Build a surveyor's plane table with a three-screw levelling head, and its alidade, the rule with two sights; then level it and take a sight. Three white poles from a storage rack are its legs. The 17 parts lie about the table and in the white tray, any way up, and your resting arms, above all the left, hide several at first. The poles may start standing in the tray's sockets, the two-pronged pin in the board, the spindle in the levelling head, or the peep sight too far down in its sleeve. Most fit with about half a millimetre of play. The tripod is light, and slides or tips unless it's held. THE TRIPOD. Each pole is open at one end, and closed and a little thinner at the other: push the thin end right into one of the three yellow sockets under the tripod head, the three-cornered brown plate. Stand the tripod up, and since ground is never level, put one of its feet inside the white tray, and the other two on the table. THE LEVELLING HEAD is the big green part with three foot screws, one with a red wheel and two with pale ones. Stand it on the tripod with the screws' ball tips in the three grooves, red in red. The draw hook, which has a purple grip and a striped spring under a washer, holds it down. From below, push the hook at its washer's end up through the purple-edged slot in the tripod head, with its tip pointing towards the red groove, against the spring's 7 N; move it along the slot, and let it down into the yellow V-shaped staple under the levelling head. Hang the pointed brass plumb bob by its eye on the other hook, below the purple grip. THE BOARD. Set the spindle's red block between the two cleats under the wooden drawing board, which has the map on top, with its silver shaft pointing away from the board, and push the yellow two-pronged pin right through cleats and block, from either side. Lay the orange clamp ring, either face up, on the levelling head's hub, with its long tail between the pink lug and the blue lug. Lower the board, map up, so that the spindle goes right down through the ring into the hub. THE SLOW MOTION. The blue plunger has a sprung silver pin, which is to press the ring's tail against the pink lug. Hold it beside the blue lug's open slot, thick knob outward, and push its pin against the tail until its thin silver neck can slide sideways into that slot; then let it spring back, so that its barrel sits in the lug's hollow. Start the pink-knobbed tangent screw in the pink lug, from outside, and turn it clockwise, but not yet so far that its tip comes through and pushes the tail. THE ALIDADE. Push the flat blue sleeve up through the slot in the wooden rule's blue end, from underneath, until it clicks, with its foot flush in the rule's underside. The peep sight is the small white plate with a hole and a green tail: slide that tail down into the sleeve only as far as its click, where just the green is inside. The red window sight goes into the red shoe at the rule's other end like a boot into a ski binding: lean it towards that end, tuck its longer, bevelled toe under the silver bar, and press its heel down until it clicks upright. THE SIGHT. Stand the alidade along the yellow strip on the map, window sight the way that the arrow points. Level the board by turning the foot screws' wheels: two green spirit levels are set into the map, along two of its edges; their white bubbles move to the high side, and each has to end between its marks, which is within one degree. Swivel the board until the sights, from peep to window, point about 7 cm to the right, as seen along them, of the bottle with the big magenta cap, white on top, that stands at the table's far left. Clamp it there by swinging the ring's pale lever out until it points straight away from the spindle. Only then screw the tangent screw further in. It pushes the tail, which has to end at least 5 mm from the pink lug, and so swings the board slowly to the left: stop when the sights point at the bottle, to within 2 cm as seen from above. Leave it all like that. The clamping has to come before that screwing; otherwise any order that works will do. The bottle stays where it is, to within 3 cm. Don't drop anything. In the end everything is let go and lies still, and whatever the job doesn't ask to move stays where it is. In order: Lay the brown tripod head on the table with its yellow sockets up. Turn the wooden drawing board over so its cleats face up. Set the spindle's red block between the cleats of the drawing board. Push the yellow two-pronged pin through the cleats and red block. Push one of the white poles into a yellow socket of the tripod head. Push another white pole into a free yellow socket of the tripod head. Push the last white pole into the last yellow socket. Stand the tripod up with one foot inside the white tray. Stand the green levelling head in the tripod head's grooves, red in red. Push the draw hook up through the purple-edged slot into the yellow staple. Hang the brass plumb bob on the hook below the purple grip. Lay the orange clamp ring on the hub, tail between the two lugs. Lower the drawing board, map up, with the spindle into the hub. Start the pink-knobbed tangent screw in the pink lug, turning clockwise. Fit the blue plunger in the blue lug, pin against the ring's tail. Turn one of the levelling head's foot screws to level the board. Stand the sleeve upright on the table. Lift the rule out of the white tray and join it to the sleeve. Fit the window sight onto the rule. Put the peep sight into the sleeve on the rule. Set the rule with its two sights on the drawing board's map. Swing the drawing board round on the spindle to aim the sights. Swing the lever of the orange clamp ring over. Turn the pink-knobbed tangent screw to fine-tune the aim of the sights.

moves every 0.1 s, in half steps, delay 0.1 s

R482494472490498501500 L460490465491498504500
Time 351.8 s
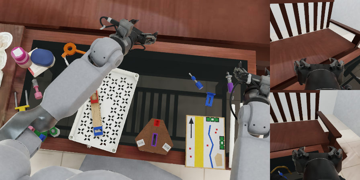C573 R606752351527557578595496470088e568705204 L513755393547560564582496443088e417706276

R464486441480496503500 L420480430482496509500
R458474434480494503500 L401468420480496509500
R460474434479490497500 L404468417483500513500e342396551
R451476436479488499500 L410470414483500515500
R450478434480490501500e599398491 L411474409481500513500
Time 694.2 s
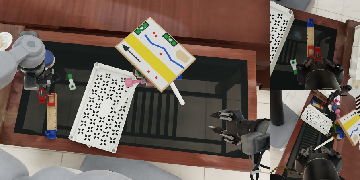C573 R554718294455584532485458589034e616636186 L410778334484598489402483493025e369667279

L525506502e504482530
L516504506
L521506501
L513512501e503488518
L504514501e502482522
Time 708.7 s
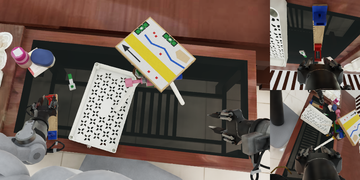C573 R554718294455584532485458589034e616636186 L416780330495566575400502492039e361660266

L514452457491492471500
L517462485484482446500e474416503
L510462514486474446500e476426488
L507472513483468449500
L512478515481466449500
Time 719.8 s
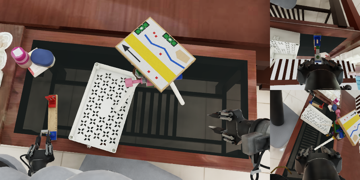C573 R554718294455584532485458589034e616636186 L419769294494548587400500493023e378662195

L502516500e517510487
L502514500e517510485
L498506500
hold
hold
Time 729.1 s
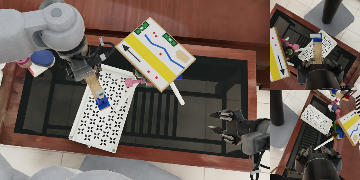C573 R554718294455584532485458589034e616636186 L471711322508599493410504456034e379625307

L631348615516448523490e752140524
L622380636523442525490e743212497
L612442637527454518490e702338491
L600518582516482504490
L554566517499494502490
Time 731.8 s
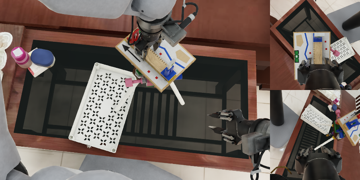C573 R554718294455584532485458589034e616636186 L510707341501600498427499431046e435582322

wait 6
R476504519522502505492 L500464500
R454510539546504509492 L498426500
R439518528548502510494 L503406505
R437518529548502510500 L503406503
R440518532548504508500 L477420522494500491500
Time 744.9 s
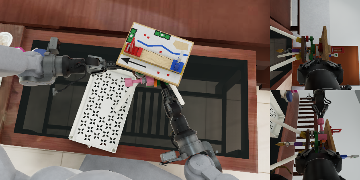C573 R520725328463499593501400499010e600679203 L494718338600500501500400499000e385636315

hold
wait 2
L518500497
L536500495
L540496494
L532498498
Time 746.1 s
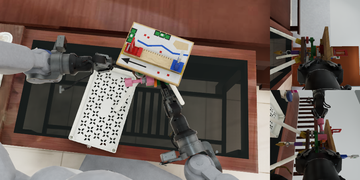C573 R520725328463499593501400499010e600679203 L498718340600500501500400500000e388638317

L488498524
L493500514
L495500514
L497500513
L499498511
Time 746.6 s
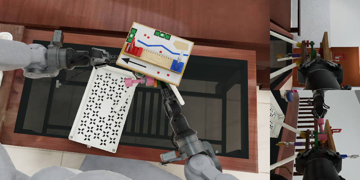C573 R520725328463499593501400499010e600679203 L496718344600500501500400500000e387638316

L499498513
L498498517
L499498519
L499498519
L501498512
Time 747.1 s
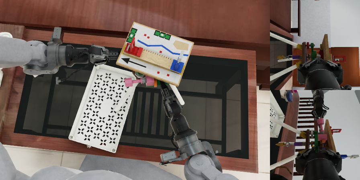C573 R520725328463499593501400499010e600679203 L496719347600500501500400500000e388639317

L502496508
L501496504e493504496
L501496504e493504496
L499498504
hold
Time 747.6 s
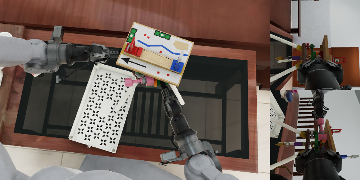C573 R520725328463499593501400499010e600679203 L496718348600500501500400499000e388639317

hold
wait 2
L501498504
L501500504
L501500506
L503500505
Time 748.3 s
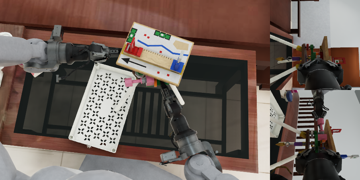C573 R520725328463499593501400499010e600679203 L496718349600500501500400499000e388639317

hold
hold
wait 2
L475500482500502500540
L448500466500500500540
L424504453499498502540
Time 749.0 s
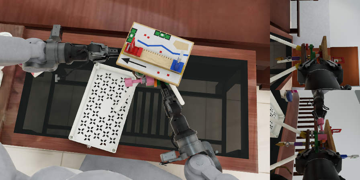C573 R520725328463499593501400499010e600679203 L493718348600499501499400499019e386639315

L418504447496500501521
L446504419492496500509
L474506391488494501500e441492441
L507500391483494498500e457500453
L524496424483490498500
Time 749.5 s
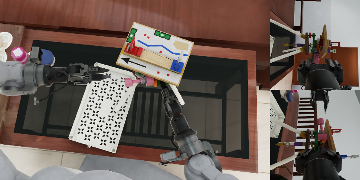C573 R520725328463499593501400499010e600679203 L480719329600501505501400504050e375636305

L541494465485494498500
L543496499489496497500
L528498505
L509500496
L499502496
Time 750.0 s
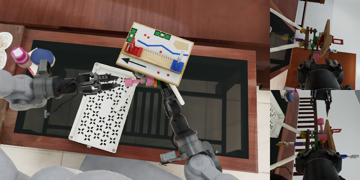C573 R520725328463499593501400499010e600679203 L487718324600500509498401513050e374637305

L499502496
L499500496
L499502496
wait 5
L503498497500498500500
L507498494500496500500
L503498495
hold
hold
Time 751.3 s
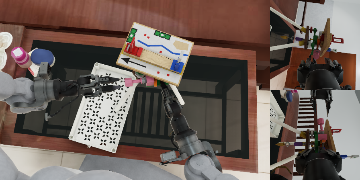C573 R520725328463499593501400499010e600679203 L488718323599500511498401513050e374637304

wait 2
L515500502
L526500506
L532498502
L526496504
L517496502
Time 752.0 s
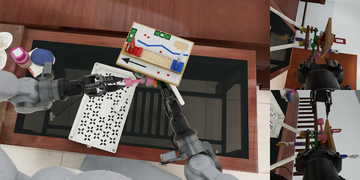C573 R520725328463499593501400499010e600679203 L492719324599500511499401513050e376638306

L513496503
L516496504
L519496503
L519496503
L517496504
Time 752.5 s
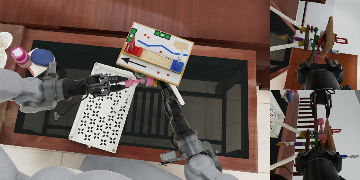C573 R520725328463499593501400499010e600679203 L495719324599500511499401514050e377639307

L511496503
L507496502
L505496503
L504496501e495504495
L502496501e494504493
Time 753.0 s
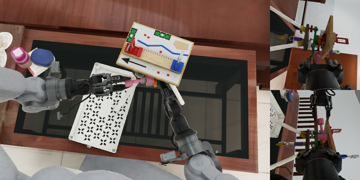C573 R520725328463499593501400499010e600679203 L497719324599500511498401513050e378640308

hold
hold
L500500498500498500460
L500500500500498500460
L500500500498500500463
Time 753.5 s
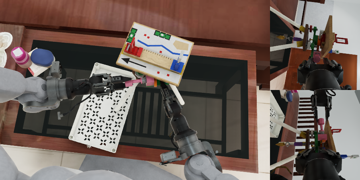C573 R520725328463499593501400499010e600679203 L497718324599500512498401513033e377640307

L500500502500500500474
L500500502500498500474
L500500500500500500474
hold
hold
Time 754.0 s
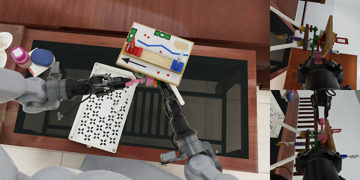C573 R520725328463499593501400499010e600679203 L497718324599500512498401514027e377640307

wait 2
L500500502545500505490
L500500502587500511490
L500500502596498510490
L502498501596498510490
L502498501596500510490e491508488
L502498501598500512490e488510485
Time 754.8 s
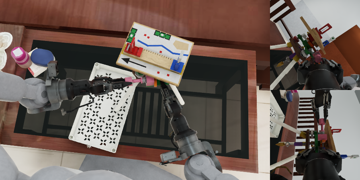C573 R520725328463499593501400499010e600679203 L497718324599500511507422438027e376641306

L500498502598498510490
L502498500596500510490
L500498502602498511490
L500496500615498512490e452586376
R496502499 L496496501629498512490e462586376
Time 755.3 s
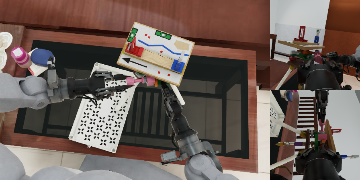C573 R520725328464499593501400499010e601679202 L498718325599501511511490401028e369650294

R496500499 L496496501640498514490e474576391
R493500498 L494496500649498515490e482562407
R491500498 L493494498655498516490e488552421
R491500498 L493494498663498516490e493544432
R491500498 L495492495669500516490e496538443
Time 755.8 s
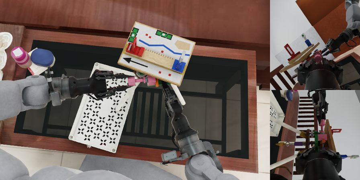C573 R521725328464499593500400499010e601679202 L499719325599502512508563423027e365661279

R491500498 L494490491676502517490e499532455
R491500498 L495490489678504518490e499524465
R491500496 L497490486676506519490e500518475
R493500496 L498492484668508519490e500512484
R493500498 L497496482655506518490
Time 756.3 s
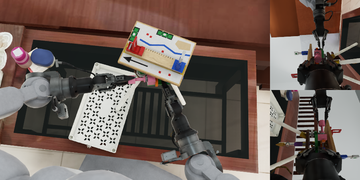C573 R521725328464499593501400499010e601679202 L499718326599501514496598518027e365666273

R493500498 L498500486636506515490
R496500499 L501502489611504513490
L503504495598500512490
L503504495596500512490
L503504495594500513490
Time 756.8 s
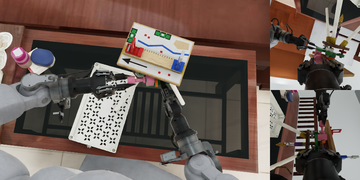C573 R520725328463499593501400499010e600679203 L499718325599500512488521597027e365668271

L501504498594500511490
L501504498596500510490e525578403
L502504500551498505490e523572412
L496502501513494501490
hold
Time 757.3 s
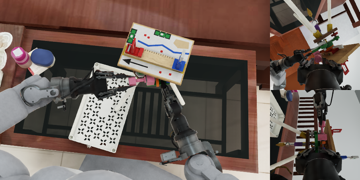C573 R520725328464499593501400499010e600679203 L500718325599499512489453588027e368677260

hold
hold
hold
L501502498500500500520
L501502498500500500520
L501500498500500500517
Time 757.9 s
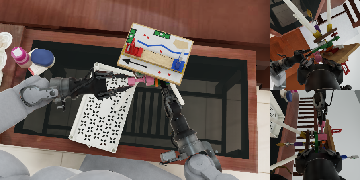C573 R519725328463499593501400499010e600679203 L500719325599500512489453587035e368676260

R504500501
R504500501
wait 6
L500500502457500494500
L500500500415500489500
L499504496404502490500e496488517
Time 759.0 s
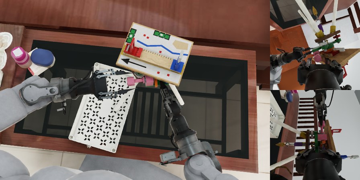C573 R519725328463499593501400499010e600679203 L500718325599499513487475596046e367675262

L499506496406502489500e501498504
L500500502406500487500
L500504500404502490500
L498500500404502490500
L498500500406500489500
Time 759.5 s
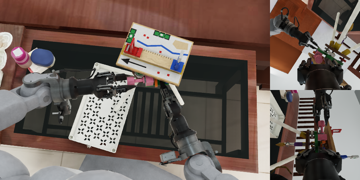C573 R519725328463499593501400499010e600679203 L500718324599500512491563577046e366672265

L500500500406500489500
L501500498404500488500
L500500500406500487500
L500500498406502489500e496482524
L500500498404502490500e494472534
